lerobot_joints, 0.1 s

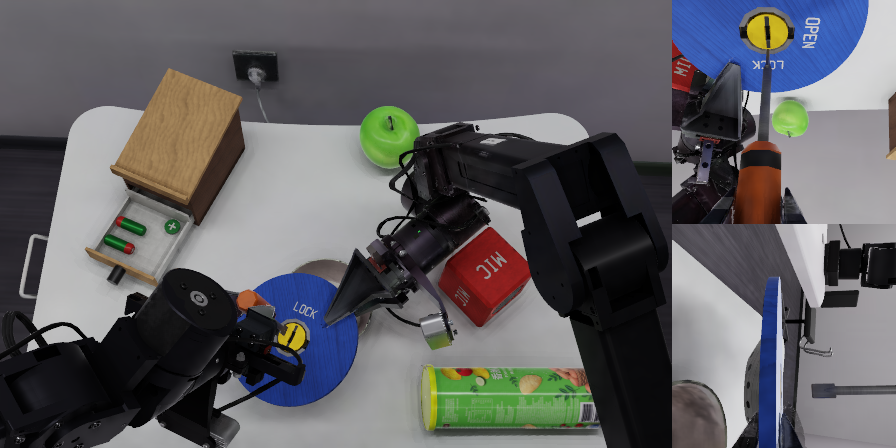R joints 24 146 97 -82 -69 141, 267 -15 98, -59 76 -25, -8 26 96, 8. L joints -54 68 41 -19 -14 156, 235 62 209, 56 -40 -73, 44 89 -16, 20. Camera 7 0 865, 43 -2 -90, 0 -100 2
{"right_j1.pos": 23.8, "right_j2.pos": 145.6, "right_j3.pos": 97.2, "right_j4.pos": -82.4, "right_j5.pos": -68.6, "right_j6.pos": 140.8, "right_grip.pos": 9, "left_j1.pos": -53.8, "left_j2.pos": 68.0, "left_j3.pos": 40.7, "left_j4.pos": -18.7, "left_j5.pos": -14.4, "left_j6.pos": 155.9, "left_grip.pos": 23}

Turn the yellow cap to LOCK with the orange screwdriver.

{"right_j1.pos": 24.4, "right_j2.pos": 143.6, "right_j3.pos": 98.8, "right_j4.pos": -80.4, "right_j5.pos": -66.8, "right_j6.pos": 140.1, "right_grip.pos": 0, "left_j1.pos": -52.9, "left_j2.pos": 66.5, "left_j3.pos": 43.9, "left_j4.pos": -24.2, "left_j5.pos": -12.8, "left_j6.pos": 155.0, "left_grip.pos": 0}
